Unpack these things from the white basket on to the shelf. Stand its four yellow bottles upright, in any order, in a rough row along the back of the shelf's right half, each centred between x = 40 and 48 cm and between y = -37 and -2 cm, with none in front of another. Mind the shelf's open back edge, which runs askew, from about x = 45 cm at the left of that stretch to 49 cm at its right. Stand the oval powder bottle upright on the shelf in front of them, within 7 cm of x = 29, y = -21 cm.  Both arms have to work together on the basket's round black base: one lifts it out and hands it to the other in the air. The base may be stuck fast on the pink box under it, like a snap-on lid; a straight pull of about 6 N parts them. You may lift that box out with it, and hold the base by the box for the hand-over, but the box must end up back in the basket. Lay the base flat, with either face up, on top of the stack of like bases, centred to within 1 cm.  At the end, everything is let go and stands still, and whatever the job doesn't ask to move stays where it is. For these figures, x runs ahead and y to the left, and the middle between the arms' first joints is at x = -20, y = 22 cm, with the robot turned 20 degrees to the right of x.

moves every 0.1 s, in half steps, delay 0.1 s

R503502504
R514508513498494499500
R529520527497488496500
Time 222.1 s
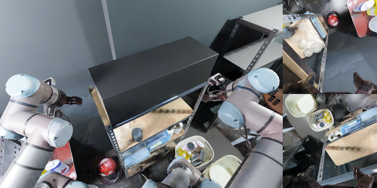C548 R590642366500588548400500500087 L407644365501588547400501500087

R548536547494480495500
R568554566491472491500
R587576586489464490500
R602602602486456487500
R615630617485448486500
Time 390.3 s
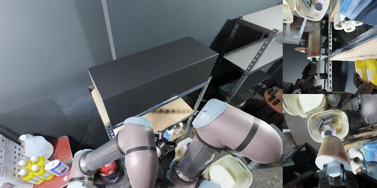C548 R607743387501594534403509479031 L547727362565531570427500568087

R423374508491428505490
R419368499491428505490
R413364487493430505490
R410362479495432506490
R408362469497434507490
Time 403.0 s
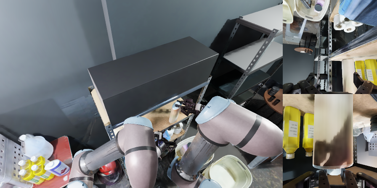C548 R556692402409505541459500409031 L547727362564531570426500568087

R501510531
R500512529
R500512527
R501512525
R501510521
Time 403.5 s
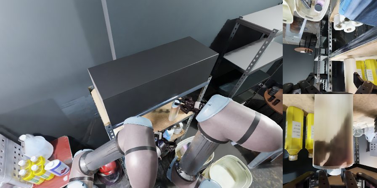C548 R556693406409505541459500409031 L547727362564531570426500568087

R502510519
R500508518
R501508516
R499508515
R500508513
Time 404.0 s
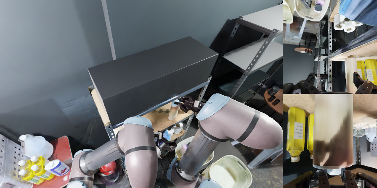C548 R556694409409505541459500409031 L547727362564531570426500568087

R500506513
R501506512
R501506512
R500506509
R500506509
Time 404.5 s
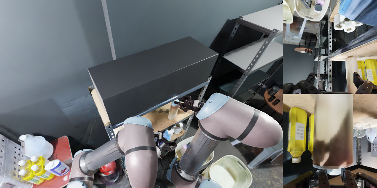C548 R556695411409505541459500409031 L547727362564531570426500568087

R500506509
R500506509
R500504509
R500504509
R500504509
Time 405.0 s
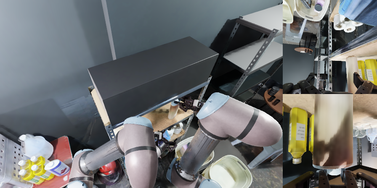C548 R556695412409505541459500409031 L547727362564531570426500568087

R500506509
R501506507
R501504507
R500504504
R501502503
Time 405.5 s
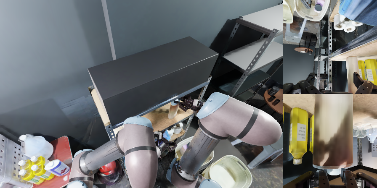C548 R556696413409505541459500409031 L547727362564531570426500568087

hold
hold
R499502502500500500530
R499502502500500500530
R499502502500500500530
R500500500500500500530
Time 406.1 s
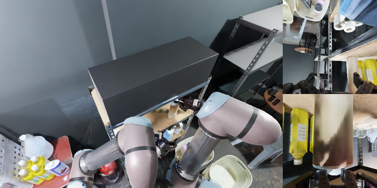C548 R556696413409505541459500409033 L547727362564531570426500568087

R508500497500500500525
R514500493500500500510
R520498490
R523498489
R523498489
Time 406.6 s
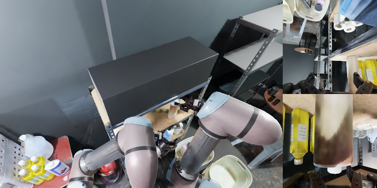C548 R557696413409505541459500409061 L547727362564531570426500568087

R523498489
R520500490
R520500490
R515500492
R518490491500500500517
